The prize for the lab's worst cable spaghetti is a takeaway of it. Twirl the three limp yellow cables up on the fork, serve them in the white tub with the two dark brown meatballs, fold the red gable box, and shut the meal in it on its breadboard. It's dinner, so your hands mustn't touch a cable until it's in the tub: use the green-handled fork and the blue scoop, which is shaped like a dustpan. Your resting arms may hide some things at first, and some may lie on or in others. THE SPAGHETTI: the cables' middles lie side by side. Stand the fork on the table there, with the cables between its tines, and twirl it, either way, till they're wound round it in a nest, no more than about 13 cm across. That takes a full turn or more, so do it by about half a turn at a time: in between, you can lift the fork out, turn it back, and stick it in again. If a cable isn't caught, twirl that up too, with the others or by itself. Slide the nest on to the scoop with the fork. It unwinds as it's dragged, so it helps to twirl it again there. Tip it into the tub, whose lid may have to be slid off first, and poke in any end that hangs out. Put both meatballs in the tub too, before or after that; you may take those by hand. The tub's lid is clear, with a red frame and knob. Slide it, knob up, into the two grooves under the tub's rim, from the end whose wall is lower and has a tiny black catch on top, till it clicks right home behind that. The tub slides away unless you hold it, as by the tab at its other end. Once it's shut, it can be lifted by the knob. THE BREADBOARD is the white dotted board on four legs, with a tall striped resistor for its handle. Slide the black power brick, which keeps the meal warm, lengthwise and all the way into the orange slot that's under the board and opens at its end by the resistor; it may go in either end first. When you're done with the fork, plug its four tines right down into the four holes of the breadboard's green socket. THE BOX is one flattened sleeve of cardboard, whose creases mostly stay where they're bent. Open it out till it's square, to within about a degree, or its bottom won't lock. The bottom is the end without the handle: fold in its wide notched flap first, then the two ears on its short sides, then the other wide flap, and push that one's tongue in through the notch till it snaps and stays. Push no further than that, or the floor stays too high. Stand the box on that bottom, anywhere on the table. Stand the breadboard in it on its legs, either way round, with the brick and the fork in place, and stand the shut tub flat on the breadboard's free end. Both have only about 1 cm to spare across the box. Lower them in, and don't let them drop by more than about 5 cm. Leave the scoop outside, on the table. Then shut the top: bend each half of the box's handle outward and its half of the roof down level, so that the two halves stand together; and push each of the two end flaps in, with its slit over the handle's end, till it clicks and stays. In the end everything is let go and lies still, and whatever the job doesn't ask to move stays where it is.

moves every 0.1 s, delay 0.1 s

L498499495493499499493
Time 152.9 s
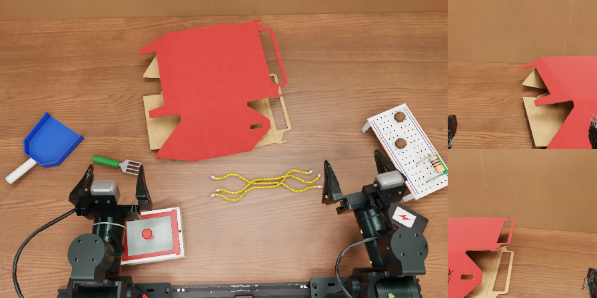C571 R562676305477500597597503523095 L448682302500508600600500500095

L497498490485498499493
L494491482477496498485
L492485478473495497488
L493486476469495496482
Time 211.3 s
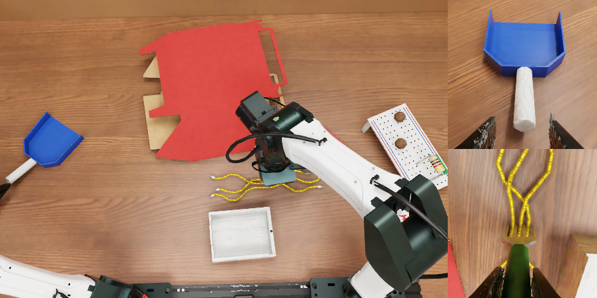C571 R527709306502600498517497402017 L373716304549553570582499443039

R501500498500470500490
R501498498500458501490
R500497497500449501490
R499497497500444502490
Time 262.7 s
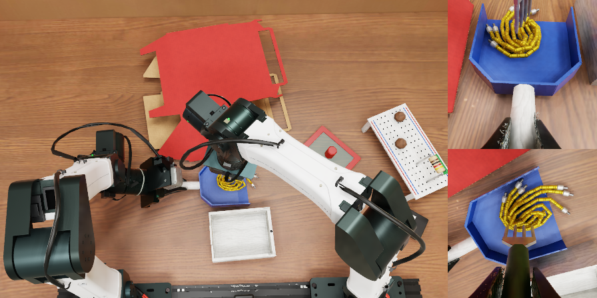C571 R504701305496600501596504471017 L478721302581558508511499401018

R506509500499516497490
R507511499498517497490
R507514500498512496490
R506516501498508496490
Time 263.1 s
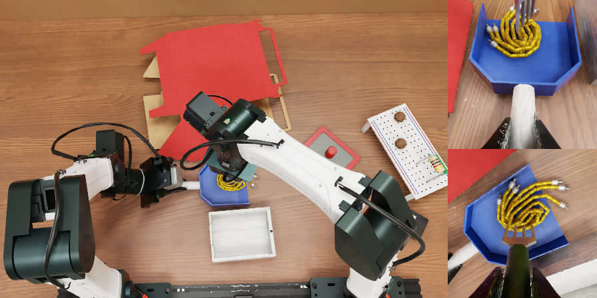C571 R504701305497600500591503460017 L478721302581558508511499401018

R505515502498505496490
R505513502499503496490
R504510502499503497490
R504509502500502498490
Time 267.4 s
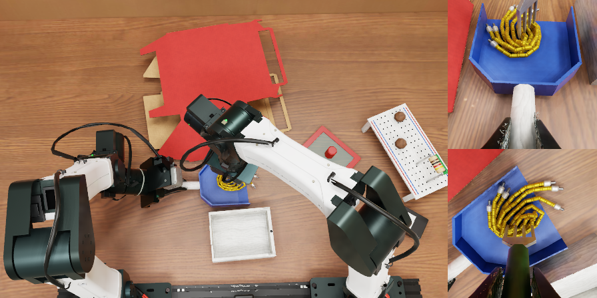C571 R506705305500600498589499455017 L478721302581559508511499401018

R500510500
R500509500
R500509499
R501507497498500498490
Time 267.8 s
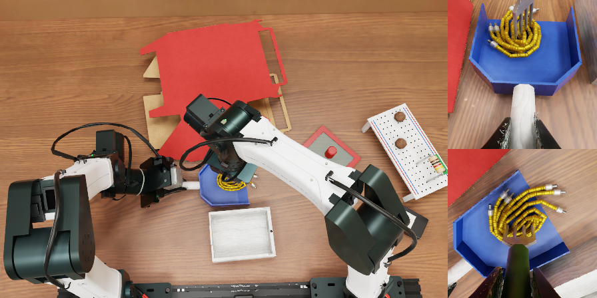C571 R506706306501600499589499454017 L478722302581559508511499401018

R501505498
R501506498
R501505498
R501505498
R501505498
R501506498
R500506498
R501505498
R501505498
R501505498
R501506497498495499490
R502507496497491498490
R502508495497488498490
R502508495497486498490
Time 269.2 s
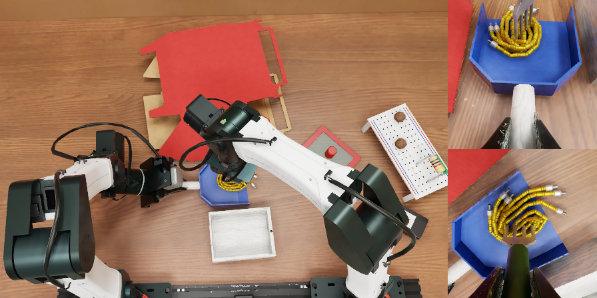C571 R506706306501600499591499458017 L478722302581559508511499401018

R502508495497489498490
R502508495497492498490
R502508494497495498490
R502508494497496498490
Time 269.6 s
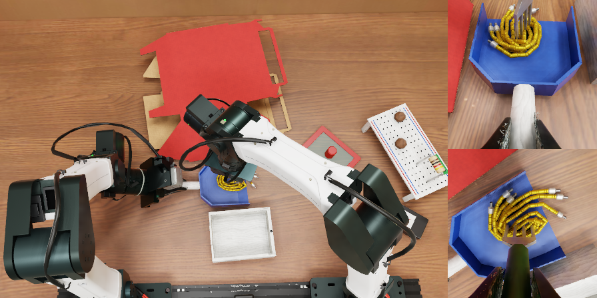C571 R506706306501600499593499464017 L478722302581559508511499401018

R502508494497497498490
R502508494497497498490
R502508494497497498490
R502508494497497498490
R502508494497497498490
R502508495497497498490
R502508494497497498490
R502508494497497498490
R502508494497497498490
R502508493497489498490
R503508492497481498490
R502507491497468499490
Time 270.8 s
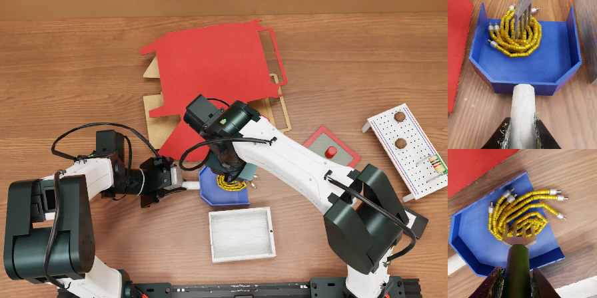C571 R506706306501600499595499468017 L478722302581559508511499401018

R502506491498458499490
R502506491498451499490
R502506491498448499490
R501506492498446499490
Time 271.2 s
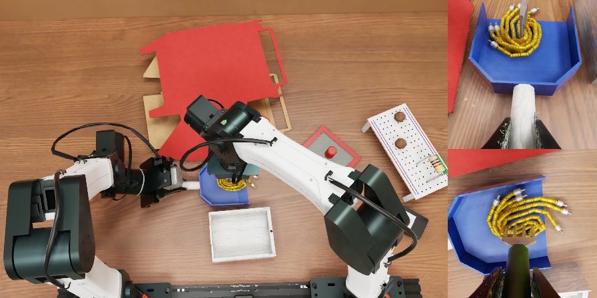C571 R506707306501600499600499503017 L478722302581559508511499401018

R501505492498444499490
R500505492498443499490
R500505492497443499490
R500505492497443499490
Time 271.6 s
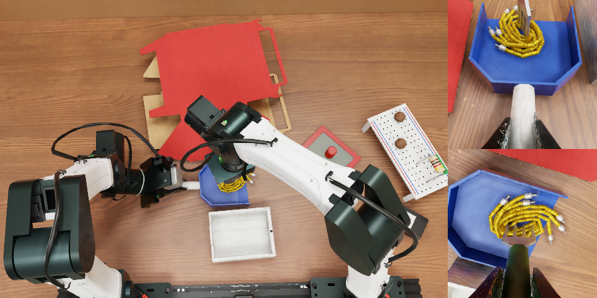C571 R506707306501600499583499556017 L478722302581559508511499401018

R499504492497443499490
R498504493498443500490
R497504493498443500490
R495503494498443500490
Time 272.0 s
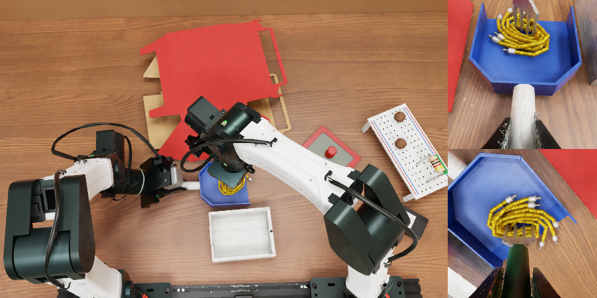C571 R506707306502600499544500590017 L478722302581559508511498401018

R494502494498443500490
R493502494498443500490
R492503494498443500490
R491502494498443500490
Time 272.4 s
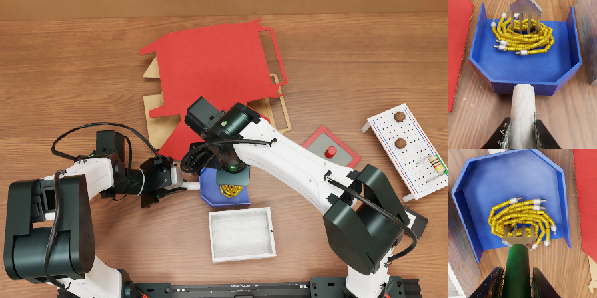C571 R506707306502600499500501600017 L478722302581559508511498401018

R491502494498442500490
R489502494497442500490
R487502494497443500490
R483502493497443501490
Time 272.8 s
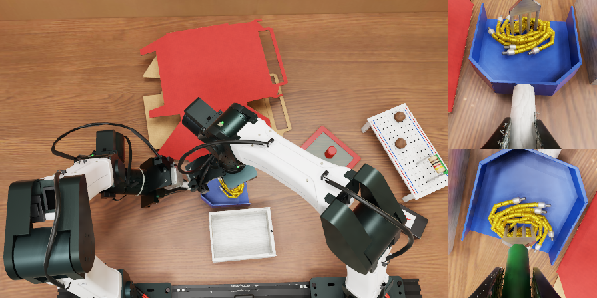C571 R506708306505600500445503584017 L478722302581559508511499401018

R479502492496443503490
R477502491495448504490
R476502490495453505490
R477502488494462505490
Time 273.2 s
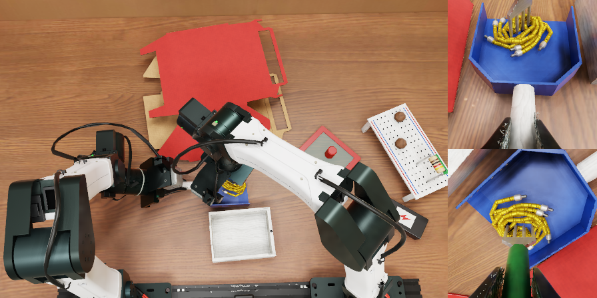C571 R505707307508600502416505554017 L478722302580559508511499401018

R478503487494469505490
R479503486494479506490
R480503486494486506490
R483494484495490507490
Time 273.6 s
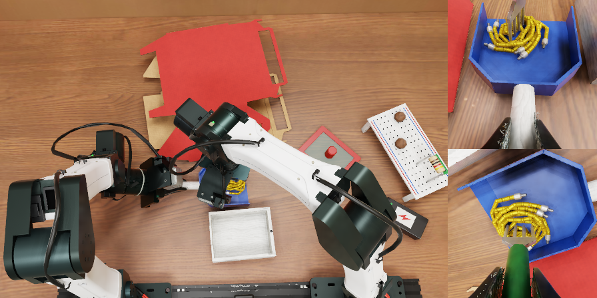C571 R504707307508600503406507533017 L478722302580559508511499401018

R486485483496492509490
R488477482497493510490
R490469482498494511490
R492464485500495512490
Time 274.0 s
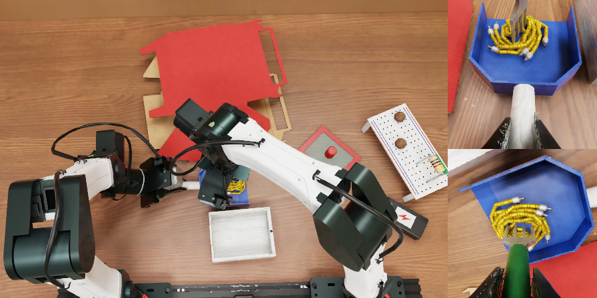C571 R503707306506600502404505529017 L478722302580559508511499401018

R495463487502496511490
R496471488501496508490
R497480489500496506490
R495484491499496505490
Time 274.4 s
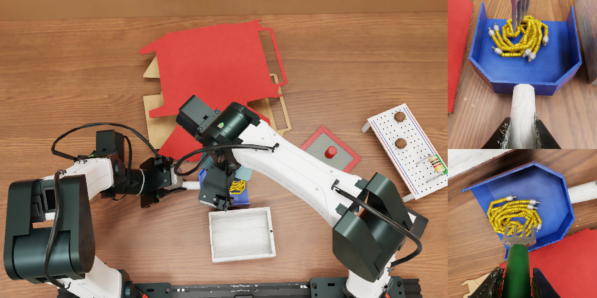C571 R503700305500600505404499528017 L478722302581559508511499401018

R494484491500496505490
R494484492500497505490
R494484492500497506490
R494484492500497506490
R494484492500497506490
R494484493500497505490
R494484493500497505490
R494485493501497505490
R494486494501497504490
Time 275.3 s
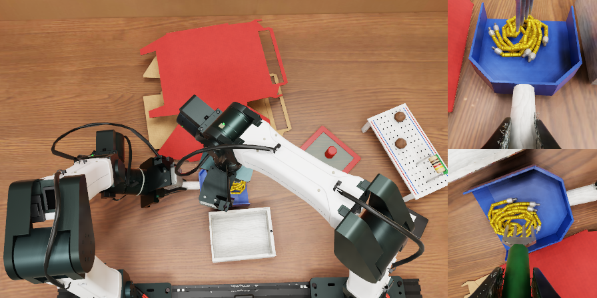C571 R503700305499600504404498528017 L478722302581559508511499401018

R495486494501497504490
R495488495500497504490
R496488495500497504490
R496488495500497504490
R496488495501497504490
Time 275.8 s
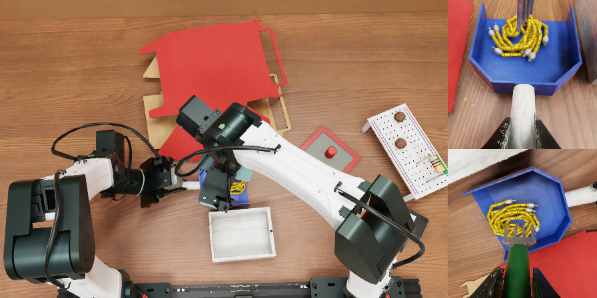C571 R502699304498600504404497528017 L478722302581559508511499401018

R496488496501498504490
R496488496501498504490
R496488495501498503490
R496489495500498503490
R496488496501498503490
R496488496501498504490
R496488496501498504490
R505480496501497504490
R514471496502497505490
R531464496500501506490
R545462498499506507490
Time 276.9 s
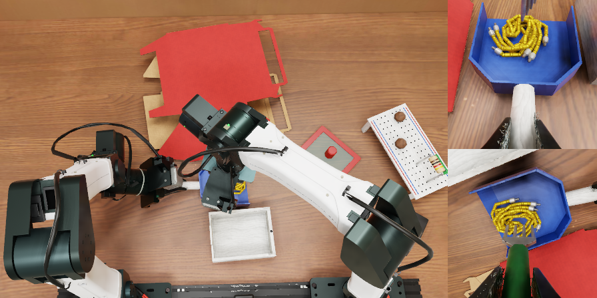C571 R506694304497600505404495527017 L478722302580559508511499401018

R555469502495522507490
R557475503492536508490
R556481504490546508490
R554484503490551509490
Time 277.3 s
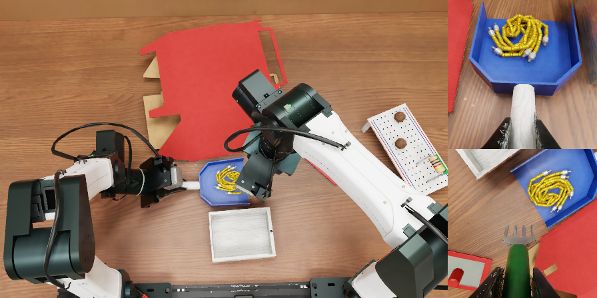C571 R525687306494600501414494551017 L478722302580559508511499401018

R546484503491549509490 L498493501501500494490
R541483503492545509490 L497486503501499488490
R530483503494537508490 L497473504504500486490
R523481505497531508490 L500458508509501485490
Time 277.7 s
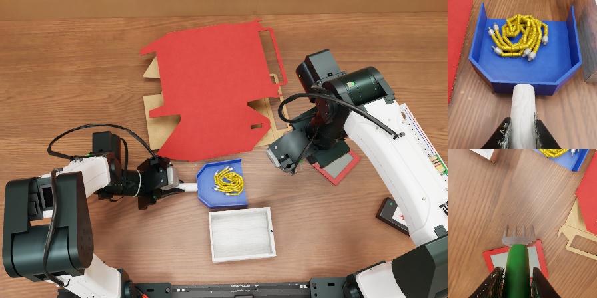C571 R543684309489599496451498587017 L476721300582557507513493401018

R514481505500524507490 L504446509512501487490
R510481505502519507490 L506436512515501488490
R503483502502511506490 L505439502514501491490
R499485501503506505490 L503447492512501493490
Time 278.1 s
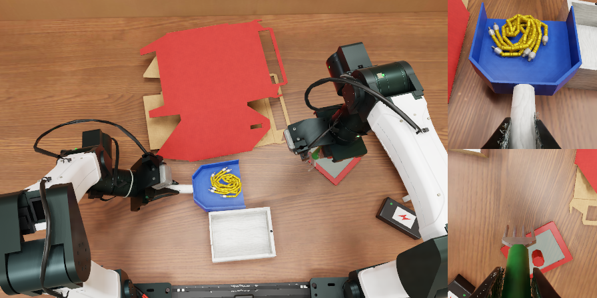C571 R550682310485599495474501597017 L474712298583556504512490401018

R498492500501503503490 L500460479510501496490
R500499498499502501490 L498470471510501498490
R500499498 L497477466509502500490
R500498498 L497480465508503501490
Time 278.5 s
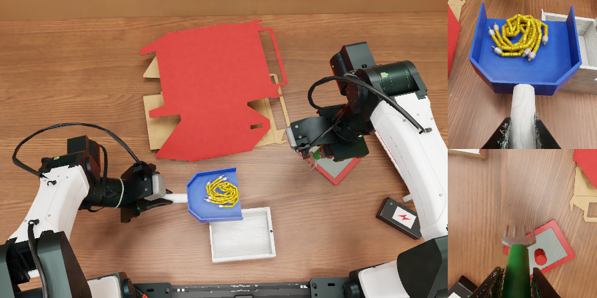C571 R550682310484599495477501597017 L472702286580560503512490401018

R500498498 L497480468509503501490
R500498498 L497481468510503502490
R500498498 L497482468510503502490
R500498498 L497483468509503503490
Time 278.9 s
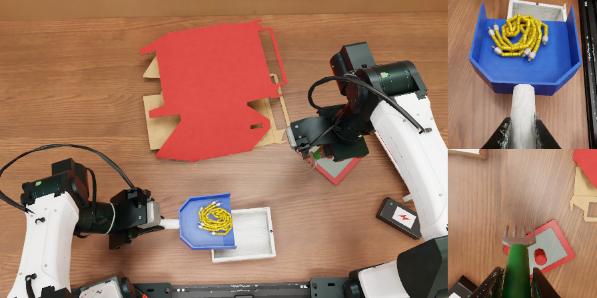C571 R550682310484599495477501597017 L469698274576566501510490401018

R500498498 L502482483510503508490
L508481498511504513490
R498498500 L513480506508501515490
R498498500 L515478510504497514490
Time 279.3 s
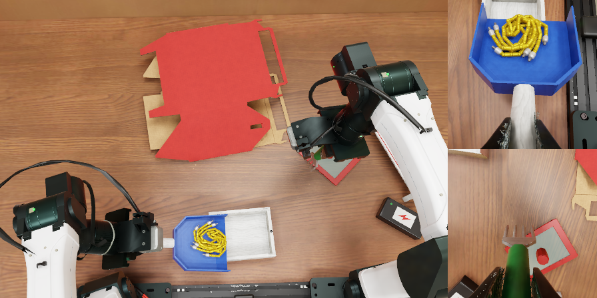C571 R550682310484599494478502598017 L468694267561579501502499400018

R499498500 L516480508500493512490
L517481506499492511490
L517483506498492509490
R499498500 L515485506498492509490
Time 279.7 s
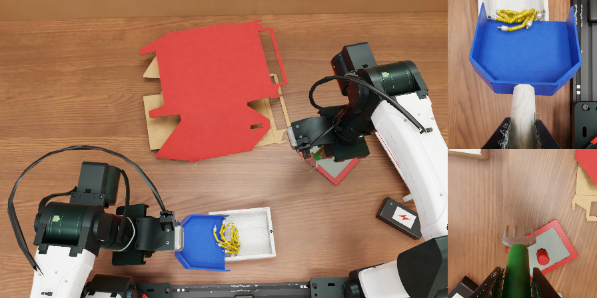C571 R550682310484599494478502598017 L472690267547588500502500400018

R499499500 L514487507499493509490
L514488507500494509490
L514487506501495508490
L515486505501496508490
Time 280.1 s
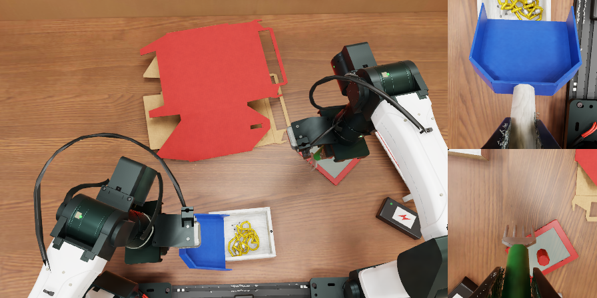C571 R550682310484598494478502598017 L475688268533594499505497400018

L515487505501496509490
L515486504501497509490
L515484503501497510490
L516482503502497512490
